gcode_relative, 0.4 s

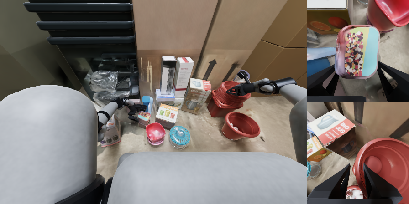R 596 -468 305, 61 38 -70, 50 -87 -4, 35. L 517 159 99, -17 -45 -88, -94 34 1, 89. Base. Camera 66 59 736, 70 0 -72, 0 -100 1

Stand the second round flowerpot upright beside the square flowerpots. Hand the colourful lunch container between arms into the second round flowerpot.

T1 G91 G1 X-1.7 Y-1.1 Z-6.7 A0.0 B-0.1 C-0.3 S0.0
T2 G91 G1 X1.9 Y-5.5 Z-2.8 A-0.5 B-0.5 C-0.1 S34.5
